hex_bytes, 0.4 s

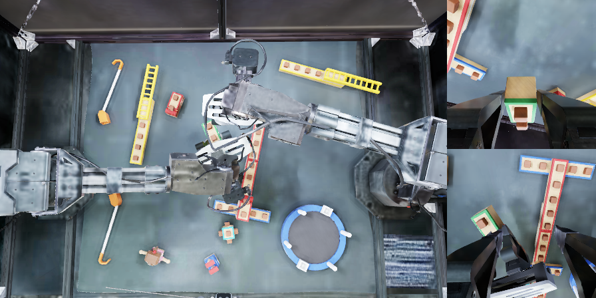R 28 656 150, 0 99 13, 100 1 -8, 55. L -28 743 107, -9 90 42, -92 8 -37, 31. Camera 853, -1 99 11, 100 1 0

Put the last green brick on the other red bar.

8008008008008008001837EE6E076D8BE715A68FFF
